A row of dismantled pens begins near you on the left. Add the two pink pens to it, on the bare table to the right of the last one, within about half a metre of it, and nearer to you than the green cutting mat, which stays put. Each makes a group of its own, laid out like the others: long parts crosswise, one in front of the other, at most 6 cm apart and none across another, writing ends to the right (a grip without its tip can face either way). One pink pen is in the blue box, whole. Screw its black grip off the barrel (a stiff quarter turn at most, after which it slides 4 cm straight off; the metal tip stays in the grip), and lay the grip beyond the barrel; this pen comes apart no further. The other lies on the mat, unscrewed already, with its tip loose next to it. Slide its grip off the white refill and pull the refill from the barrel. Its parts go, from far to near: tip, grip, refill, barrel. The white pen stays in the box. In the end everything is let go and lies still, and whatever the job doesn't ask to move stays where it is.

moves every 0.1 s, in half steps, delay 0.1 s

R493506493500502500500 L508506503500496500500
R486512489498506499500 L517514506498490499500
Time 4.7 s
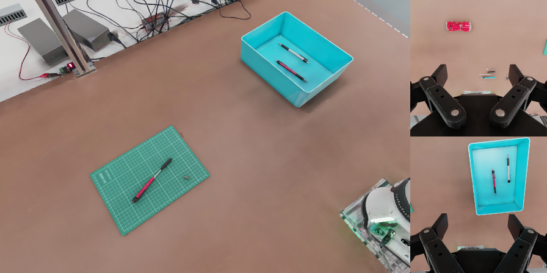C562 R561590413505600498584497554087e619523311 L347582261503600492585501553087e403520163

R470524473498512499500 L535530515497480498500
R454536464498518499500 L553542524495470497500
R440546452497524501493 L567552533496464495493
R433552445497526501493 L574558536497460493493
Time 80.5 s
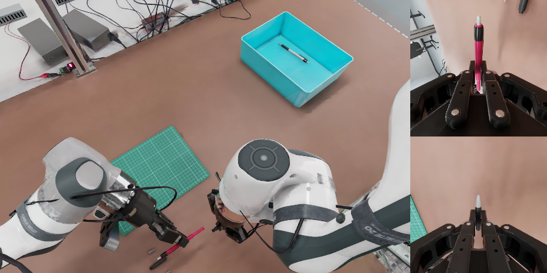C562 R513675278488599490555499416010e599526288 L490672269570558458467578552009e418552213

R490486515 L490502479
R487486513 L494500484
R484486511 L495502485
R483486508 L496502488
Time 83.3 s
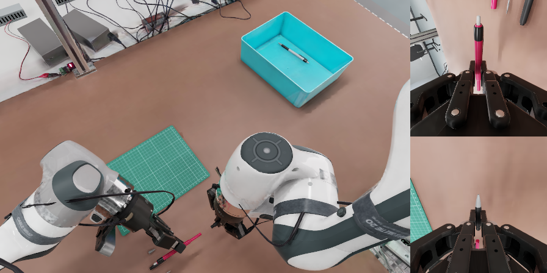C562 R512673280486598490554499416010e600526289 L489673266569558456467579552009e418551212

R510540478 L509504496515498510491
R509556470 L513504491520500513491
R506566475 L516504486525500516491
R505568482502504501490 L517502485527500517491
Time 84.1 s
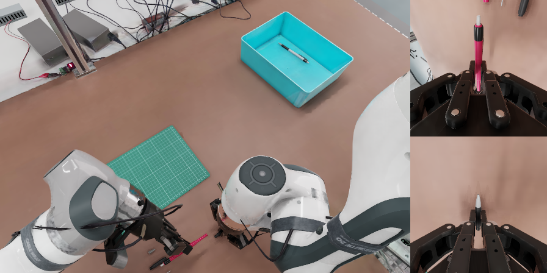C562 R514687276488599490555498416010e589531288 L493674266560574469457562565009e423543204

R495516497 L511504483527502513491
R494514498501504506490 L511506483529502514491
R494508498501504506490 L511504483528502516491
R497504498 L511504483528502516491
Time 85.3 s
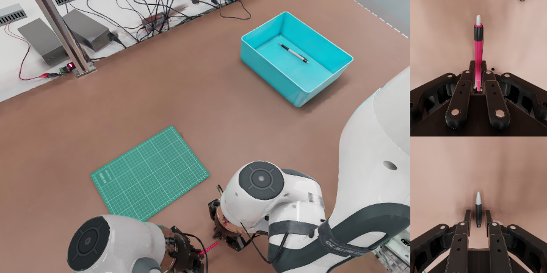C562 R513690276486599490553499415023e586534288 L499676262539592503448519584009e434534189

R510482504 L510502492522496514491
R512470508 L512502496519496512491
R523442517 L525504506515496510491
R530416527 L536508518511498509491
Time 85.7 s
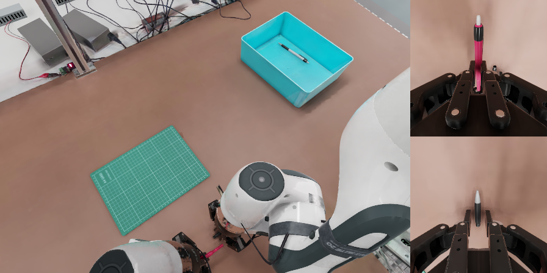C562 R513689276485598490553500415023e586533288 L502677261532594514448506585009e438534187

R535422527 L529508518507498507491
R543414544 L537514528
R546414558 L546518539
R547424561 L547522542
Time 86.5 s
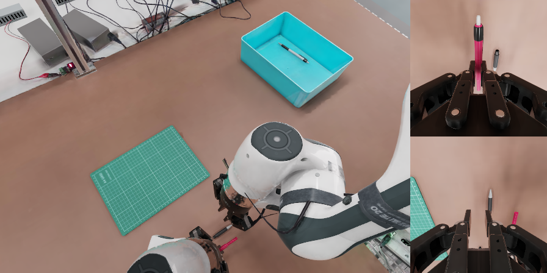C562 R515671286485598491551500414023e604524290 L511677265529594519448499585009e445537186

R544432561 L524538522
R546430562 L519544519
R545432564 L515548517
R546428570 L514550516
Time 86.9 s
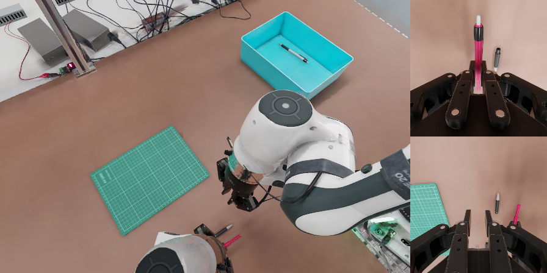C562 R517663295485598491551500414023e614521290 L513679266529594518448499585009e447539188

R546426570 L514552516
R543436559501494498500 L515548517
R540446549503494499500 L516544515
R535464534504494498500 L516540515
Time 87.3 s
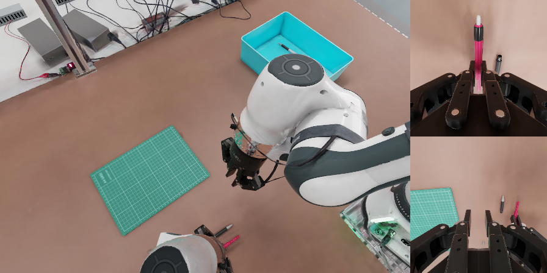C562 R520654303484598490551499414023e622520290 L513684266528594518447499585009e449542190

R533478523504494498500 L515536514
R531488518502494497500 L514530516
R530492517503494495500 L512524515
R530492517505494496500 L512520515
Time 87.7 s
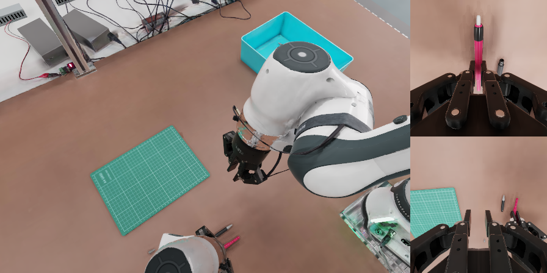C562 R520651304484598490551499414023e625520290 L514687266527595518447499585009e450544192

R530492517504494498500 L512518515
R525490516 L510516514499498494514
R520492510 L510516514499498494514
R513492506 L509514513499498497514
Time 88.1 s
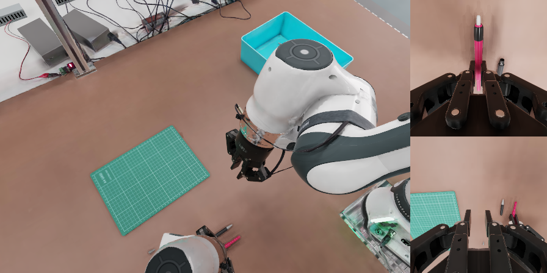C562 R523651306485598490553499415023e626519290 L514687267528594518447499585014e450544193

R504496500 L505510510499498497505
L505504503
R497504498 L503502499
R496504500 L498488496
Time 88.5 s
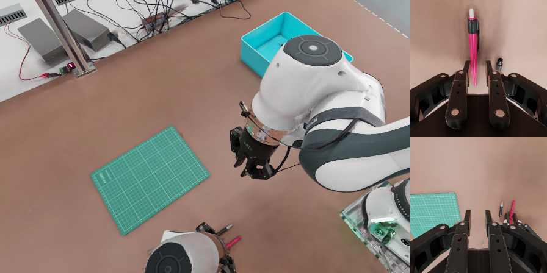C562 R524650306485598491553500415023e629519289 L515689268529594518446500584023e450546194

R496504500 L494474494
R496504500 L485452490
R496504500 L475428487
R496504500 L454412487
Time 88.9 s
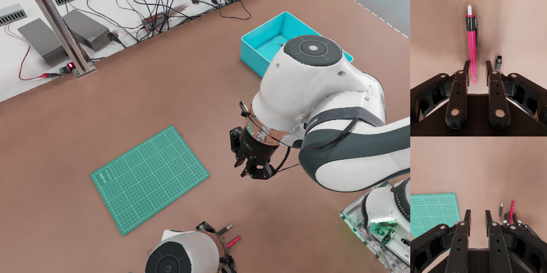C562 R524650306485598491553500415023e629519289 L515687269529594519446500584023e449545194

R496504500 L433404486
R496504500 L416406487
R496504500 L405412489
R496504500 L410424488496504502500
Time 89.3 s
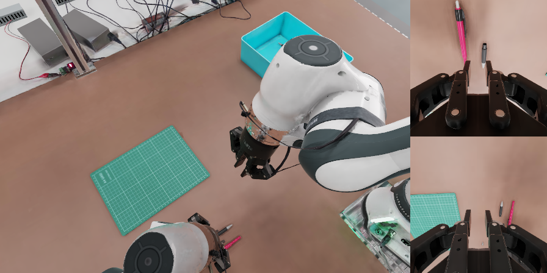C562 R524650306485598491553500415023e629519289 L509675273530593520445500584023e444538189

R496504500 L412430489496504502500
R496504500 L414432490
R494502498 L415432491
R494500498 L415432491
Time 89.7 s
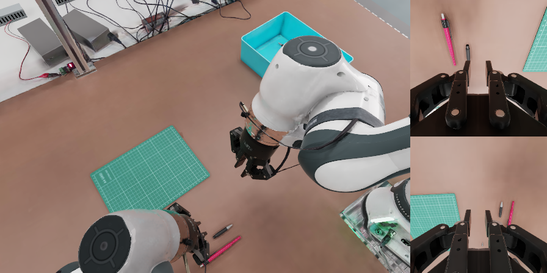C562 R525650306486599491553500415023e629519289 L498666276530593520445500584023e436532185

R493498500 L421434490
R493498500 L429442485
R493498500 L444456481497504505500
R496500500 L453464477497504505500
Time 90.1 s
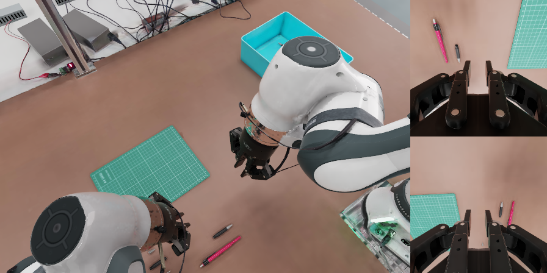C562 R524650306486599491553500415023e628519289 L489657280531593520445500584023e431529181

L457470478497504505500
L460474477
L462476478
L463476476
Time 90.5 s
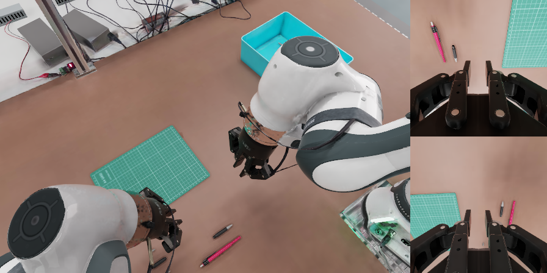C562 R524650307485599491553500415023e628519290 L485654281530593520445500584023e429527179

L468480475
L471480474
L470482473
L468480475
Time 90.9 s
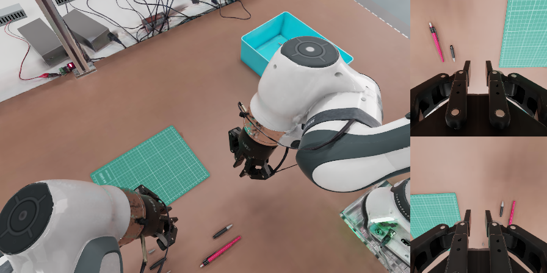C562 R524651306485599491553500415023e628519290 L483652281530593520445500584023e428526178

L468482475
L471484474
L477486473
L481490471
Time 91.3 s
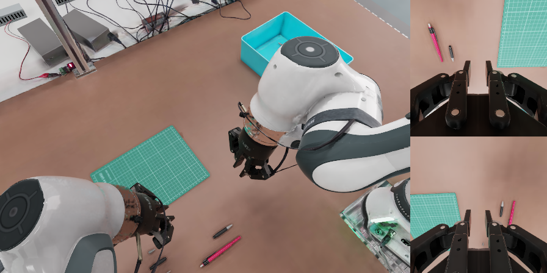C562 R524651306485599491553500415023e628519290 L481651282530593520445500584023e427526177

L481490471
L481492471
L482492472
L485490476
L490490482
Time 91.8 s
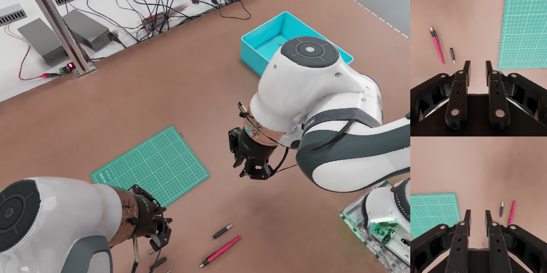C562 R524651306485599491553500415023e628519290 L480651280529594518446500584023e426525176

L496494488
L500500496
L504504500
L505506503
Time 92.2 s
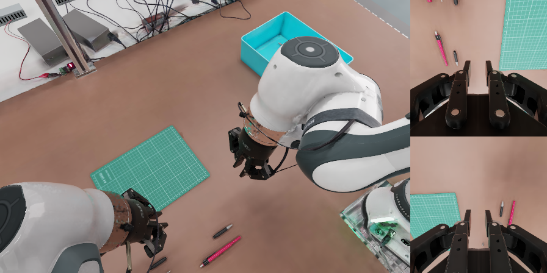C562 R524651306485599491553500415023e628519290 L478649278529594518447500585023e425524174

L506504506
L503504507
L503504507
L503504507
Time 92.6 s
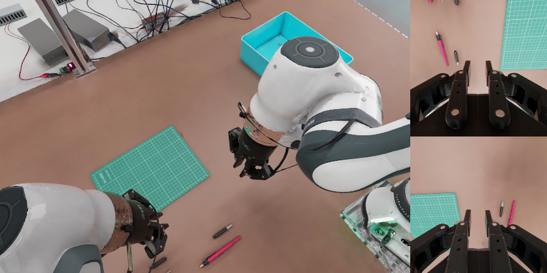C562 R524651306485599491553500415023e628519290 L479649277529594518447500585023e425524174

L503504507
L503504507
L503504507
L503504507
L503502507
L504500509
L505498508
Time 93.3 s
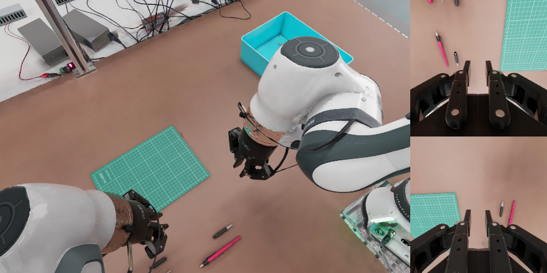C562 R524651306485599491553500415023e628519290 L479650278529594517447500585023e425524174

L504498505
hold
hold
hold
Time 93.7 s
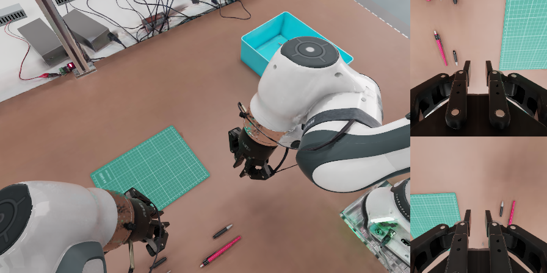C562 R524651306485599491553500415023e628519290 L479650278529594518447500585023e425525174

hold
hold
hold
hold
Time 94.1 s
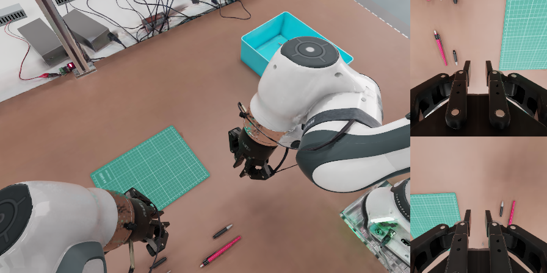C562 R524651306485599491553500415023e628519290 L479650278529594518447500585023e425525175

hold
hold
hold
hold
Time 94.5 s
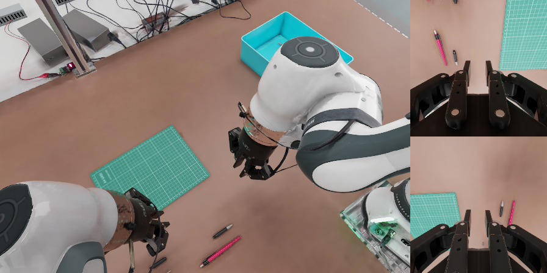C562 R524651306485599491553500415023e628519290 L479650278529594518447500585023e425525175

hold
hold
hold
hold
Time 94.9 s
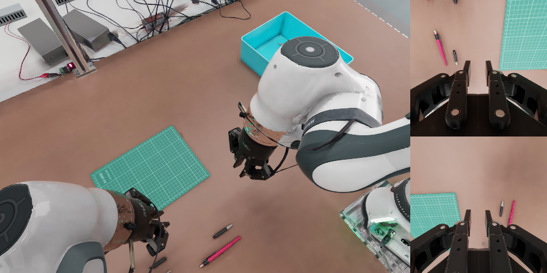C562 R524651306485598491553500415023e628519290 L479650278529594518447500585023e425525175

done
